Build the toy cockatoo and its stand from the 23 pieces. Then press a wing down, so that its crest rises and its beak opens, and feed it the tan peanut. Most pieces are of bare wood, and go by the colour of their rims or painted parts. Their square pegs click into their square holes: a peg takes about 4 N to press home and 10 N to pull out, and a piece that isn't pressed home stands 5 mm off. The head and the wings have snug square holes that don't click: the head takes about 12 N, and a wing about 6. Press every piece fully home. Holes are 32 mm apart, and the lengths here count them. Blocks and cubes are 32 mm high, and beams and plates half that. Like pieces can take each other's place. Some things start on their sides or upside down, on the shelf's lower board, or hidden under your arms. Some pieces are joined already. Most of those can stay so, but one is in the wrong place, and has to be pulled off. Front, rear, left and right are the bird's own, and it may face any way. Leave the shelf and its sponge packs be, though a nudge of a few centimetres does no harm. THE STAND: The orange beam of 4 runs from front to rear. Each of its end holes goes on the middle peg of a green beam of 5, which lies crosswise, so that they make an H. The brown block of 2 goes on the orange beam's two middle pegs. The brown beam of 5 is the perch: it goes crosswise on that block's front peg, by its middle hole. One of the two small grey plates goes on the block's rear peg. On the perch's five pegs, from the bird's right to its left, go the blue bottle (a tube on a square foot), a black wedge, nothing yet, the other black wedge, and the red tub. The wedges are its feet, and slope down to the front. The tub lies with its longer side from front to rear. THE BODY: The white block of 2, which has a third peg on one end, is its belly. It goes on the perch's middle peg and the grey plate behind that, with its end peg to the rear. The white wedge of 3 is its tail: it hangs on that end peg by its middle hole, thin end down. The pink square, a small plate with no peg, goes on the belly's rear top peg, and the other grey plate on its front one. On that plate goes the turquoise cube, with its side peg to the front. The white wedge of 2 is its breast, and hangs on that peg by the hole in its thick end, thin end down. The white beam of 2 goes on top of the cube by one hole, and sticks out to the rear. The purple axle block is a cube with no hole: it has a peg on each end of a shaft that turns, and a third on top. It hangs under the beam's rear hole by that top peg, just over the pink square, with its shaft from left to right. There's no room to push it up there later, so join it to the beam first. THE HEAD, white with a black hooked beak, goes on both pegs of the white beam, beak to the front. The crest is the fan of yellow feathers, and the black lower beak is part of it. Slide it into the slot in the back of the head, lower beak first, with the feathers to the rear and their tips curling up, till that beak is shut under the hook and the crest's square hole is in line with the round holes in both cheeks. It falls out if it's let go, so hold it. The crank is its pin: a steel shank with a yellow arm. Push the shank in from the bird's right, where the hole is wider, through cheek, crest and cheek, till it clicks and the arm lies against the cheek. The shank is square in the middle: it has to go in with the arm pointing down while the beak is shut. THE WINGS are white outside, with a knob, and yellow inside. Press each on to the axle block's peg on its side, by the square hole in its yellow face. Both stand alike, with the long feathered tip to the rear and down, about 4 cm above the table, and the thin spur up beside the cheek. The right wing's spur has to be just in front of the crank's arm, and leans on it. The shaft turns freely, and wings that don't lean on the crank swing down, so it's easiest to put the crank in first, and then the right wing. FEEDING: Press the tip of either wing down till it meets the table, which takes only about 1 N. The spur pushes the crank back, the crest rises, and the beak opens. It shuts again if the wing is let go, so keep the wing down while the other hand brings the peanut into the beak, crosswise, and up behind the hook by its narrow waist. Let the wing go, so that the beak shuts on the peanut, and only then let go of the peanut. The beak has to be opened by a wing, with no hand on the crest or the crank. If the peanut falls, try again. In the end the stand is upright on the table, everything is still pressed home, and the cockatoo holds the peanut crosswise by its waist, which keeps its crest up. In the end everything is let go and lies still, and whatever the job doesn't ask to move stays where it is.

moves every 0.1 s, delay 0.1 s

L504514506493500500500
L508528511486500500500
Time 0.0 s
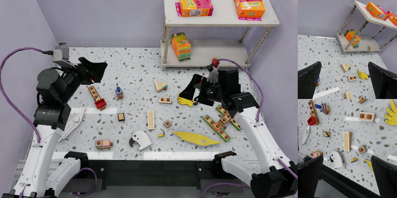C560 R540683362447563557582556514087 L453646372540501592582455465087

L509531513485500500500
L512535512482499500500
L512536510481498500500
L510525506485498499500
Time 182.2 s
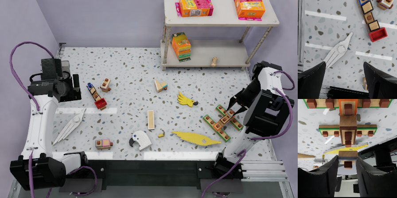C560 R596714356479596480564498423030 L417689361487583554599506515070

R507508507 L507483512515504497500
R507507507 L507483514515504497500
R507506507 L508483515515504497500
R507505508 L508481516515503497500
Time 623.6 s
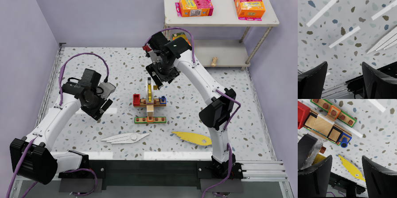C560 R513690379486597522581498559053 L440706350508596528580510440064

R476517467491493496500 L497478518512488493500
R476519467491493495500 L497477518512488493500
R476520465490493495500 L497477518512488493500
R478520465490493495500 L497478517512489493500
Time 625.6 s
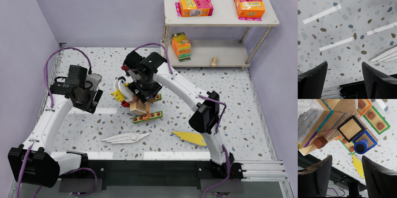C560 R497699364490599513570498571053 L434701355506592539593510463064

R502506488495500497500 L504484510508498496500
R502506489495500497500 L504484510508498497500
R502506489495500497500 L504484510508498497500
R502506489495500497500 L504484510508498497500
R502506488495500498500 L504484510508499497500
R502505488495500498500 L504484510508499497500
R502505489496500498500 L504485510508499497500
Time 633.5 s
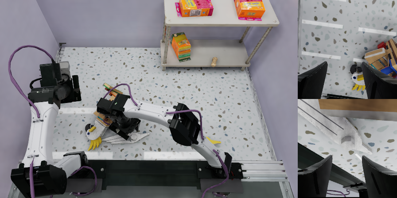C560 R479728333503600500554498584053 L418688362490578562599503512064

R500495501 L501495503
R499502501 L501495503
R499508501501499501500 L502495503
R499509501 L502495503
R499510501 L502495503
R497509502 L501495503
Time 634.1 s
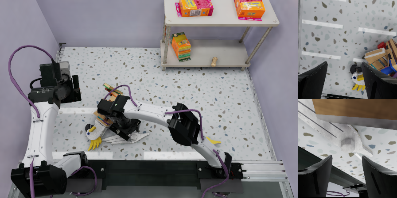C560 R479730332503600500554498584053 L418688362490578562599503512064

R498509502 L501495503
R499509501 L501495503
R501511500 L501495503
R503513500 L501495503
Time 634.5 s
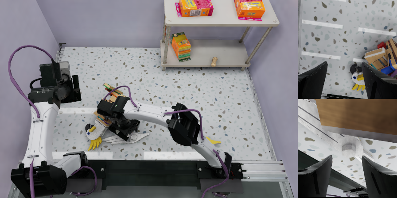C560 R478732333501600501553499585053 L418688363490578562599502512064

R505514500 L501496503
R506513499 L501497503
R507512499 L500498502
R508511499498500497500
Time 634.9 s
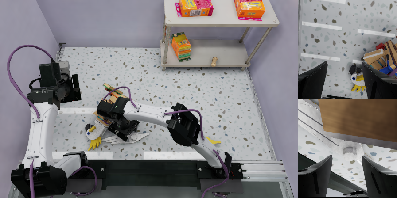C560 R477733333499600503553498585053 L418687363491577564599502512064

R508511499498500497500
R508510498498500497500
R509510498498500496500
R509510498498500496500
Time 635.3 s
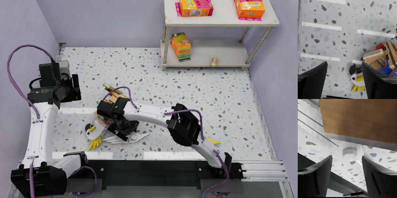C560 R476733333499600503553498585053 L418687363491576564599502512064

R509510498498500496500
R509510498498500496500
R509510498498500496500
R509510498498500496500
R509510498498500496500
R509510498498500496500
R509510498498500496500
R509510498498500496500
R509510498498500496500
R509510499498500496500
R509510498498500496500
R509510498498500496460
R509510498498500496460
R509510498498500496460
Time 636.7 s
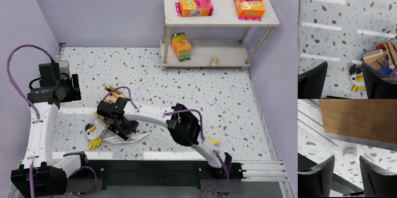C560 R476733333499600503553498585030 L418687363491576564599502512064

R509510498498500496483
R509510499498500496489
R509510498498500496500
R509510498498500496500
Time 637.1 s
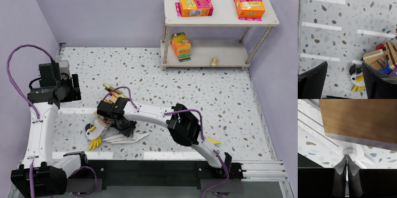C560 R476733333499600503553498585000 L418687363491576564599502512064

R509510498498500496500
R509510498498500496500
R509510498498500496500
R509510498498500496500
R509510498498500496500
R509510498498500496500
R509510498498500496500
R509510498498500496500
R509510498498500496500
R509510498498500496514
R509510498498500496514
R509510499498500496513
R509510499498500496500
R509510498498500496500
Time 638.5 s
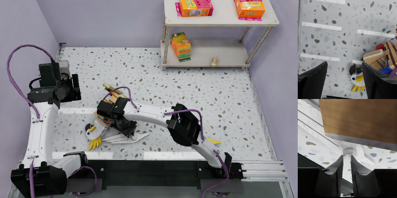C560 R476733333499600503553498585013 L418687363491576564599502512064

R509510498498500496500
R509510498498500496500
R504505499499500498500
R500500500500500500500
R500496500
R500492500
R500489500
R499486501
R500484500
R501483500500500500500
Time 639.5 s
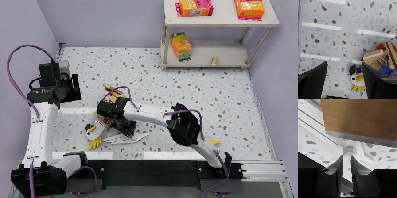C560 R476732333499600503553498585013 L418687363491576564599502512064

R503483500
R504482500499500499500
R505485500
R505485500499500499500
